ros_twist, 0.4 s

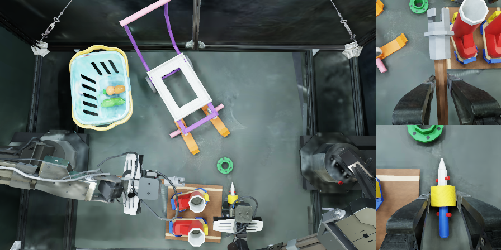R -133 -138 19, 67 1 -74, 0 -100 -1, 32. L -58 108 170, 0 -60 -80, -100 0 0, 12. Camera 3 7 866, 15 2 -99, 1 -100 -1

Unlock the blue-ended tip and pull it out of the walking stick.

right_twist: {linear: {x: 0.001, y: -0.001, z: -0.001}, angular: {x: 0.01, y: 0.00, z: 0.00}}
right_gripper: {position: 0.047}
left_twist: {linear: {x: 0.000, y: 0.000, z: 0.000}, angular: {x: 0.00, y: 0.00, z: 0.00}}
left_gripper: {position: 0.000}
